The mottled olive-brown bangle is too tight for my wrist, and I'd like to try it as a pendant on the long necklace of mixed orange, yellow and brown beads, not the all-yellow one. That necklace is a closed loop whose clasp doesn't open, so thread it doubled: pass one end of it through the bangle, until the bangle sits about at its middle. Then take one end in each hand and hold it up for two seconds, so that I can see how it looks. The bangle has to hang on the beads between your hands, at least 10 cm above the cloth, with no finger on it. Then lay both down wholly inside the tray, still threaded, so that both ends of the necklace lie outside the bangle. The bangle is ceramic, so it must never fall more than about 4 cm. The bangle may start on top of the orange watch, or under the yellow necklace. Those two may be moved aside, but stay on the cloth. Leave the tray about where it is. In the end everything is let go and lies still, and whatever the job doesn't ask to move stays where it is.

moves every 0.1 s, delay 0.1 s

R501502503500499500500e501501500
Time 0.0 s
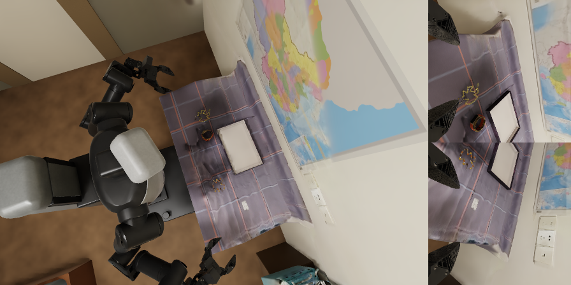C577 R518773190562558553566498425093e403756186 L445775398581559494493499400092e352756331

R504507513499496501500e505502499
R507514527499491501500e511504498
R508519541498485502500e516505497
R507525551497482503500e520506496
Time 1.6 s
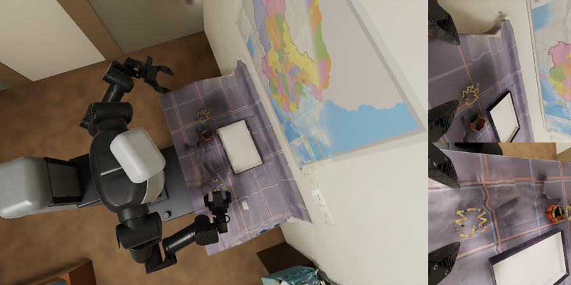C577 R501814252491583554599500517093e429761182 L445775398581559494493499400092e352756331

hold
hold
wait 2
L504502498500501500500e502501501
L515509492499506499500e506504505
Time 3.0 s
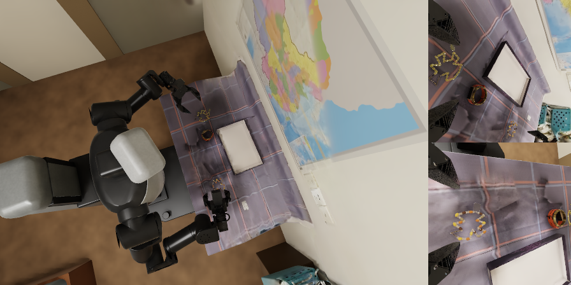C577 R501814252489584554598500519093e430761182 L476799366564559451439500421092e369763342

L513533445503525503500e521504512
L506525458503519503500e516502509
L502516475502512502500e510501506
L501507489501505501500e505500503
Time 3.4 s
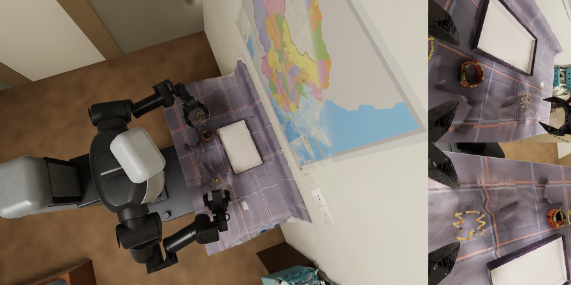C577 R501814252489584554598500519093e430761182 L481810347544564437418500443092e376764347

L500502498
hold
hold
hold
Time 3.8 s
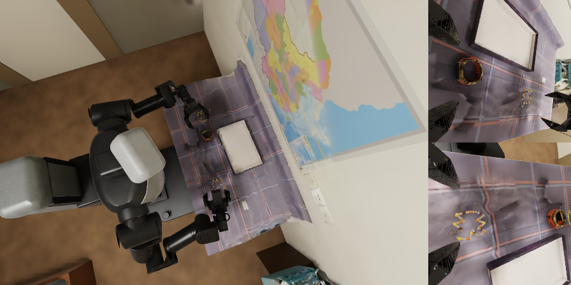C577 R501814252489584554598500519093e430761182 L481812345542564436416500445092e377764347

hold
R499503502499499499485 L502502498
R497507504498498499485 L504504494
R497510506498497500469 L506506492500500500494
R497510506498497500476e510496492 L507507491499500500494e500498507
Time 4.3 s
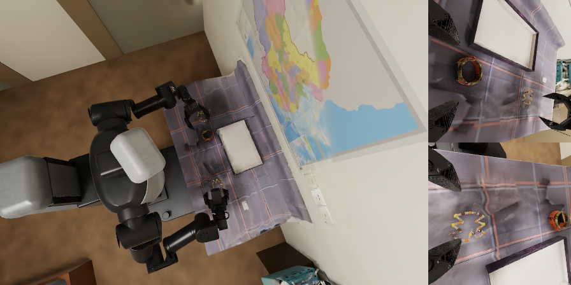C577 R500816253488584552598500521080e430761182 L482813344542565436416500445092e377764347

R499506504498498499484e510495489 L505505494499500500495e498496510
R498506503498498499476 L502505495500501500495
R498506506499498499480 L503505494
R498507505499498500485 L504504493
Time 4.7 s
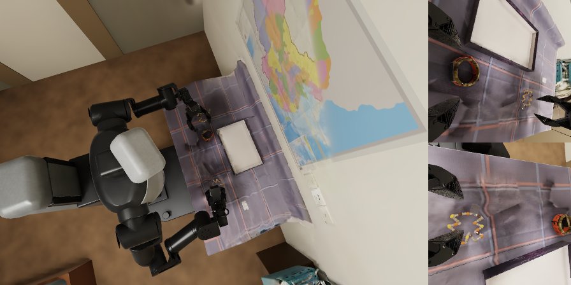C577 R499819255487586550597500524052e433760180 L484815341542564436416500446086e377764349

R498506504499498500476 L505504494
R499506503498498499480e508497496 L504504495
R499506503498498499485e508497495 L504504495
R499505503499498500494 L504503495
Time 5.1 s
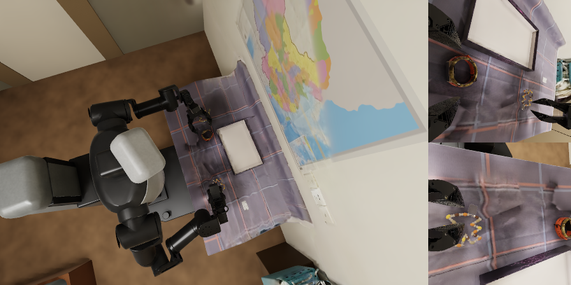C577 R498821257486587548596500527027e435760180 L485816339542564436416500446084e378764348

R499503503 L503502497
R500503502500500500491 L502502498500500500495e500498504
R500504502499500499491 L502503498500500500495e499498505
R500504502499500499493 L501504497
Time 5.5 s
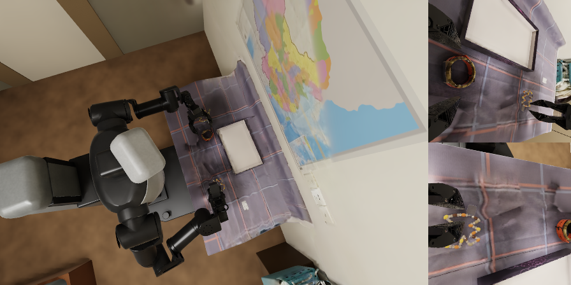C577 R498823258485587547596500528021e436760180 L486817338542564436416500446083e379764348

R499503502 L502503497
R500504501e504498497 L502502498
R500504501e504498497 L502503498
R500503500499499500500 L502503498
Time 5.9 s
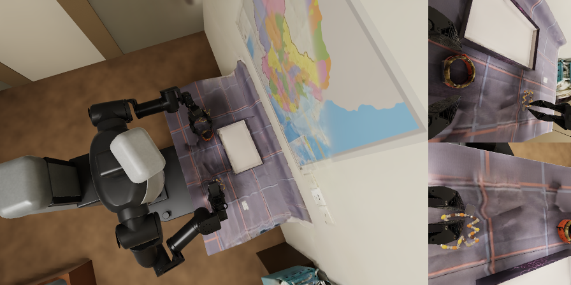C577 R497824259486587547596500529015e436760180 L486818337541564436416500446080e379764349

R500503501 L502503498
R500504501 L502503498
R500505500 L502503498
R501504501 L502503498
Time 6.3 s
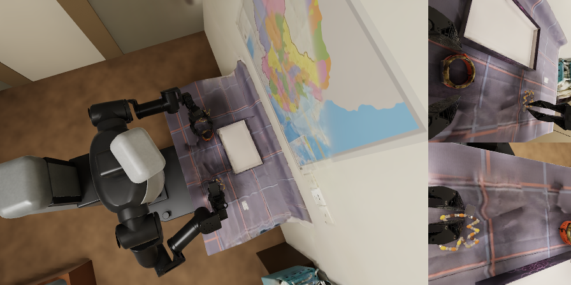C577 R497826259486588546596500530015e437759180 L487819337541564436416500446080e379764349

R501504501 L502503498
R500503501 L502503498
R500502501 L502502498
L501500499
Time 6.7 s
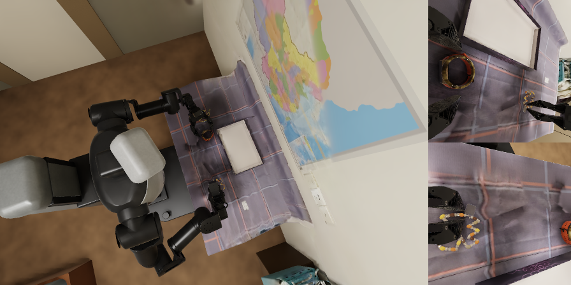C577 R497827259486588546596500530015e437760180 L487820336541564436416500446080e380765348

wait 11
L500502500
L500504500
R500501499500500500486 L500504500500499501468
R500501499500500500486 L500502500500500501468
R500501499500501500491 L500501499500500500475
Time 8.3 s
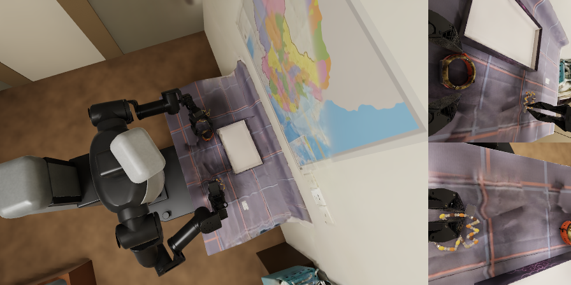C577 R497827259486587546595500530010e437760180 L487821336542564436416500445074e380765348

R500501499500501500495 L500501499500500500486
R500501499500500500495 L499501500500500500486
R499501499500500500495 L499501500500500500486
R499498499 L499497500
R499494499 L499492500
R500490499 L500487500
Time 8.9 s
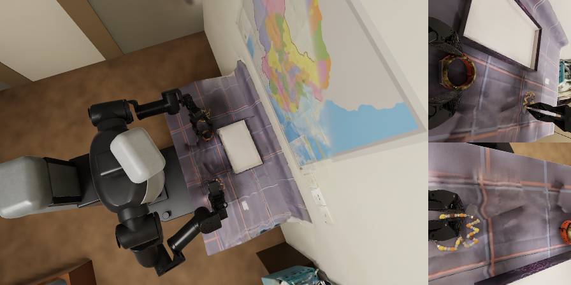C577 R497827259486587547596500529006e437760180 L488821336542564436416500445063e380765348

R501488499 L500485500
R501489499 L500486500
R501489499 L499487500
R501493499 L499492501
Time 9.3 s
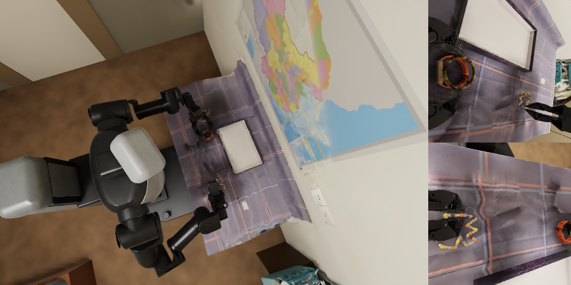C577 R497823259486587547596500529006e437759179 L488815336542564436416500445063e379765348

R501496500 L499497501e499498505
hold
hold
hold
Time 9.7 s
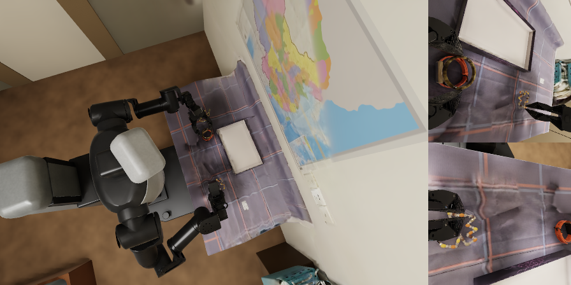C577 R497822259486587546596500529006e437759179 L488814336542564436416500445063e379764349

hold
hold
hold
hold
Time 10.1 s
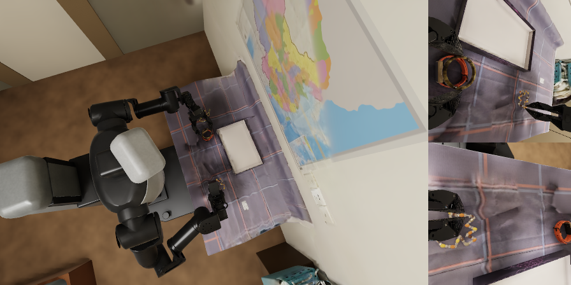C577 R497822259486587547596500530006e437759179 L488814336542564436416500445063e379764349

hold
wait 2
R501496507501501501495e503502503
R504482526504502501495e510506511
R507463552509502501495e518510523
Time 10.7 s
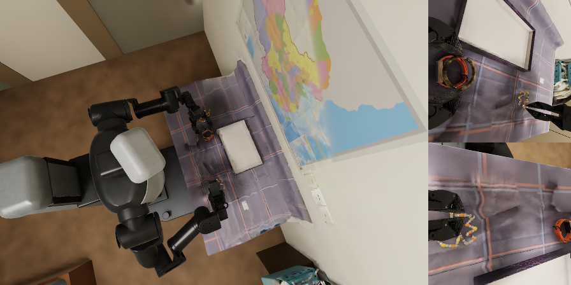C577 R497821259486587547596500528006e438759180 L488814336542564436416500445063e379764349

R506444572514501502495e527512533
R501429581516499503495e534511539
R493421582516497503495e538508543
R485419575515495502495e537503543
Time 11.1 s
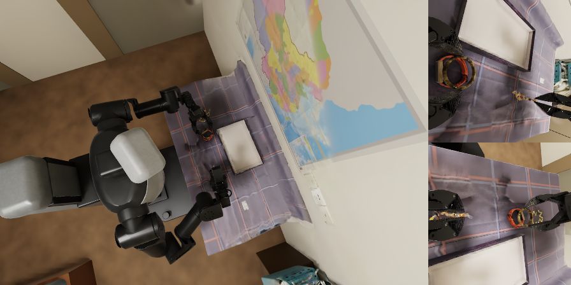C577 R498798287483576562597501525006e449764193 L488814336542564436416500445063e379764349

R479426562513494502495e534499539
R479441545510494502495e527497531
R485463527506496501495e517497520
R493484512502498500495e508498509
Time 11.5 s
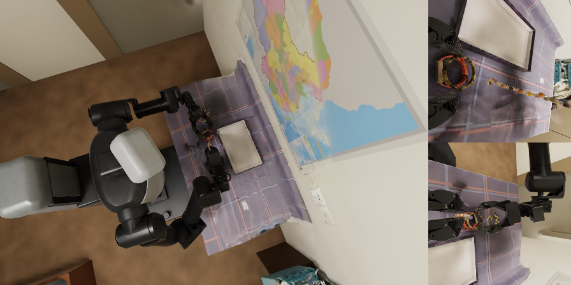C577 R491772309476565572595501531006e460764206 L488814336542564436416500445063e379764349

R497496504
hold
hold
hold
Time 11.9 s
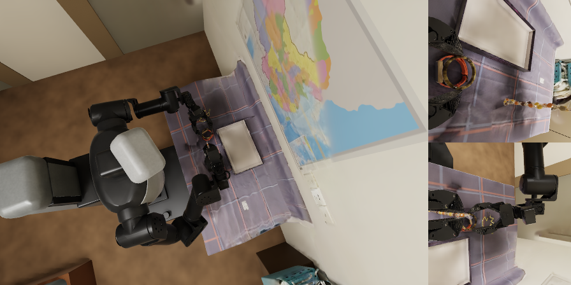C577 R490770311475564572595501533006e462763208 L488814336542564436416500445063e379764349

hold
hold
hold
L503501493500502500490e503500502
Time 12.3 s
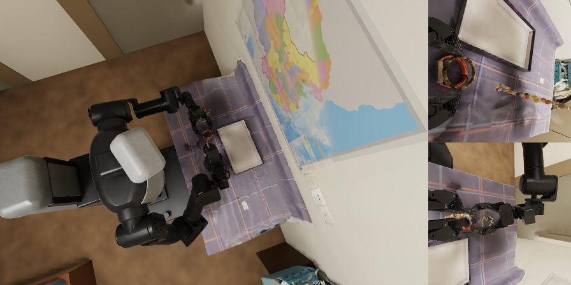C577 R490770311475564572594500533006e462763208 L488814336542564436416500445063e379764349

L508504476499506499490e510500506
L513507457499511499490e517500511
L511512445500514500490e522499514
L505515444500515500490e522498515
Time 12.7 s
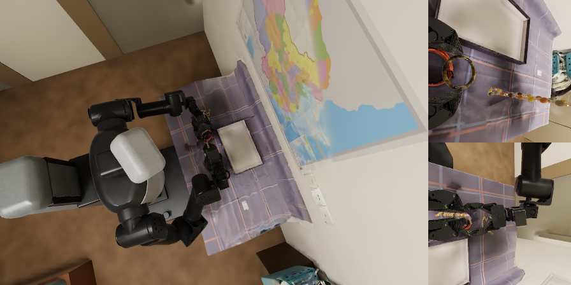C577 R490770311475564572594500533006e462763209 L491816324536563432411500454063e383764352

L498516454501513501490e519497513
L496513472501508501490e512498509
L498505488501504501490e506499504
L500502498
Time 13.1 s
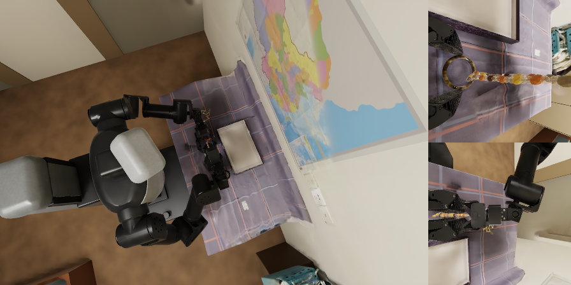C577 R490770311475564572594500533006e462763209 L491821309525564427406500467063e389763356

hold
hold
hold
hold
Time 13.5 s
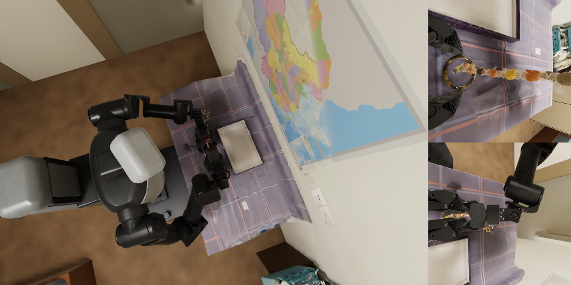C577 R490770311475564572594500533006e462763209 L491821308525564428405500467063e389763357

hold
hold
hold
hold
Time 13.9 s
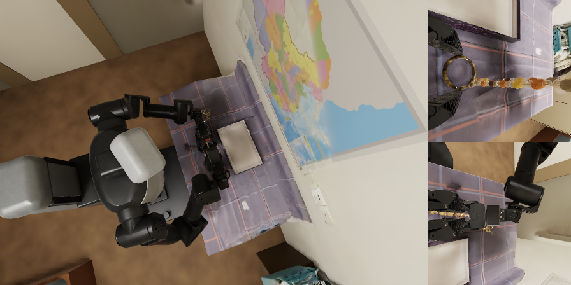C577 R490770311475564572594500533006e462763209 L491821309525565428405500468063e390763357

hold
hold
hold
hold
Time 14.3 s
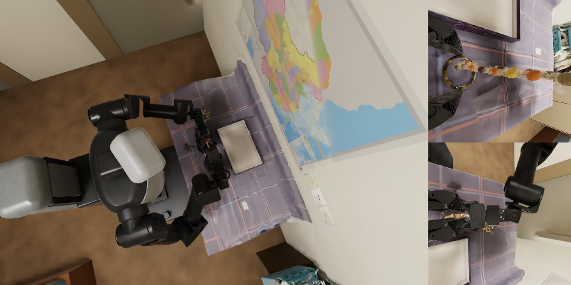C577 R490770311475564572594500533006e462763209 L491821309525565428405500468063e390763357

hold
hold
hold
hold
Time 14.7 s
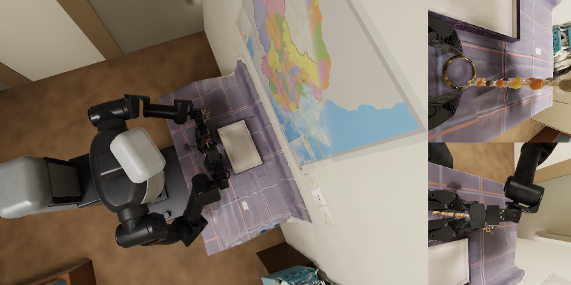C577 R490770311475564572594500533006e462763209 L491821309525565428405500468063e390763357

hold
hold
hold
hold
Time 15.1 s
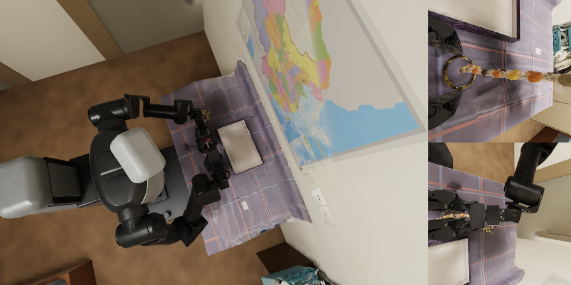C577 R490770311475564572594500533006e462763209 L491821309525565428405500468063e390763357

hold
hold
hold
hold
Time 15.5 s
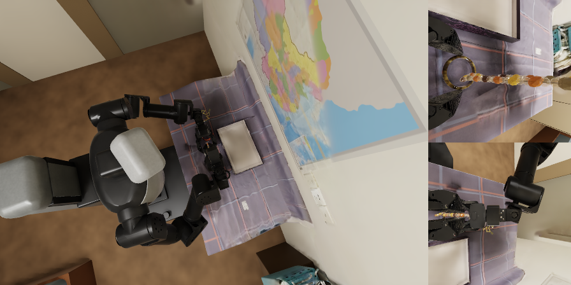C577 R490770311475564572594500533006e462763209 L491821309525565428405500468063e390763357

hold
hold
hold
hold
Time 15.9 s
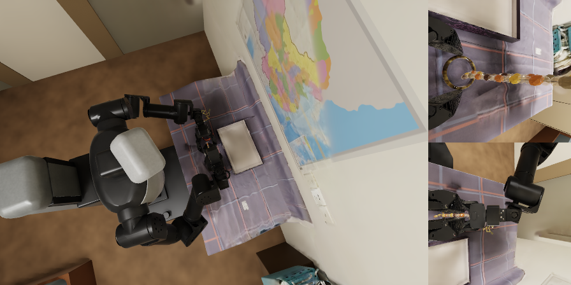C577 R490770311475564572594500533006e462763209 L491821309525565428405500468063e390763357

hold
hold
hold
hold
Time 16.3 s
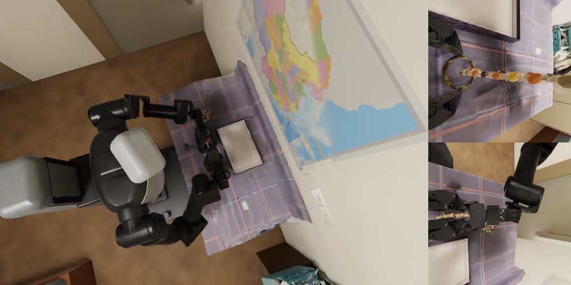C577 R490770311475564572595500533006e462763208 L491821309525565428405500468063e390763357

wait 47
R500505500
R500510500 L499500500
R499514499
R499515499e499498485 L499500500
R499516499e501497484 L498500500
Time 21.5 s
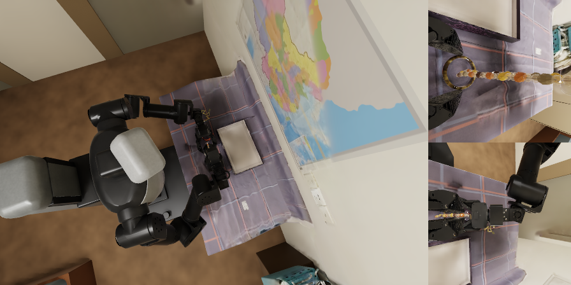C577 R490773311475564573595500533006e460764207 L491821308525565428405500468063e390763357

R500517497 L498500501
R499516499
R499516498 L499500500
R501515496 L499500498
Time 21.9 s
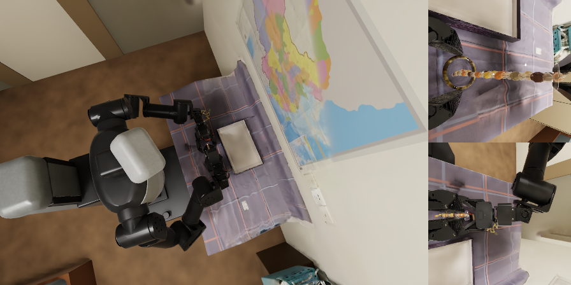C577 R490779311475564572594500533006e459764204 L490821309525565428405500468063e389763357

R501515494 L500500496
R502514491 L502500493
R503512489 L503500489
R504510487 L505499488
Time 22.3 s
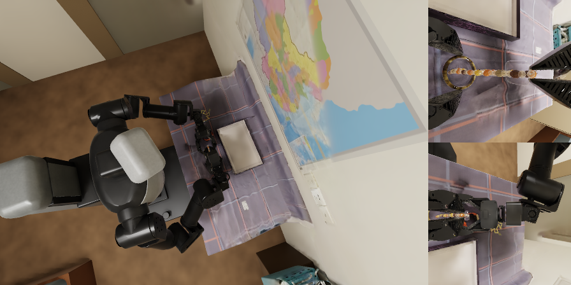C577 R491784309475564572594500533006e457764201 L490821307524565428405499468063e389763356

R504509486 L506499488
R504509486 L506499488
R505509486 L505499488
R505509486 L505498488
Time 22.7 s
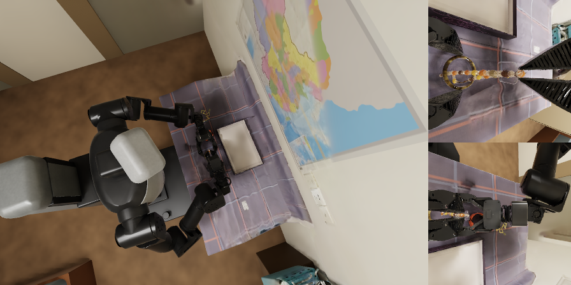C577 R492787305475564572594500533006e455764198 L492821303524565428405499468063e391764354

R504509487 L505498488
R504509488 L505499488
R504510488 L505499489
R504511487 L505499490
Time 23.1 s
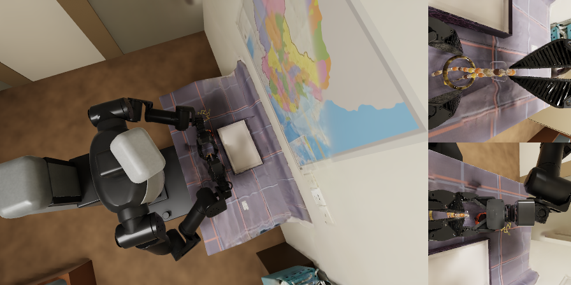C577 R494790300475564572594500533006e453763194 L493821298524565428405499468063e392765352

R504511487 L505499490
R504510487 L505499489
R504510487 L505499489
R504510487 L505499490
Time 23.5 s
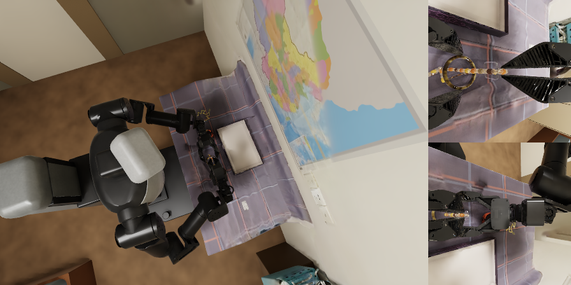C577 R496794295475564572594500533006e451763191 L495821294524565428405499468063e394766350

R503510487 L505500491
R503510488 L504500491
R503510488 L504500490
R504511487 L504500490
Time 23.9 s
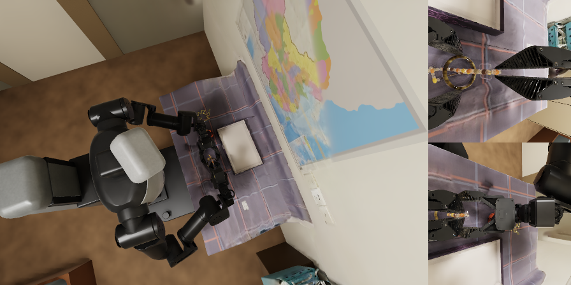C577 R497797291475564572594500533006e450762188 L496821291524565428405500468063e395767348

R504511487 L505500490
R504511487 L505500490
R504510487 L505500490
R504510487 L504500490
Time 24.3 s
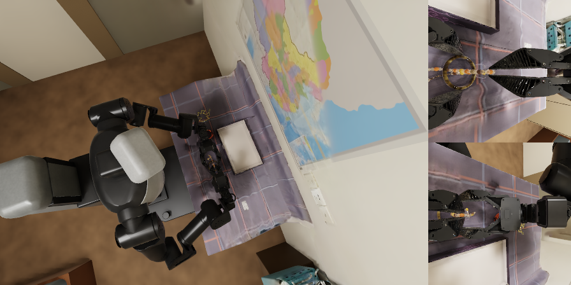C577 R499801286475564572594500533006e448761186 L497821287524564428405500468063e397767346

R503510488 L504501491e505499503
R503510488 L504501491e506499504
R504510488 L503502492
R504510487 L503503491
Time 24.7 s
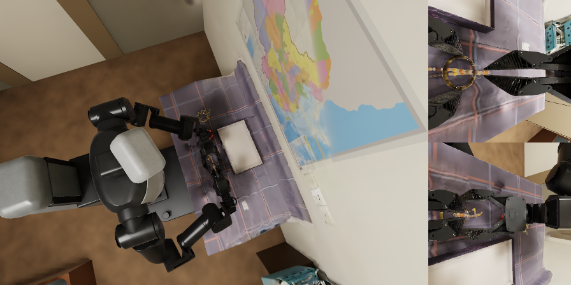C577 R500805282475564572594500533006e448760184 L499821283525564428405500468063e399767346

R504510487 L504503490
R503510488 L504504491
R503509489 L504505492
R503508489 L504506492e507499503
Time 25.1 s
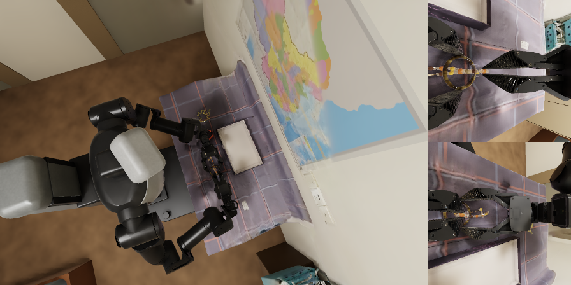C577 R502808278475564572594500533006e447760182 L500822280524564428405500468063e400768344

R503508490 L504505493e507498505
R502507491 L502505495
R501505494 L501504497
R502505494 L502503496
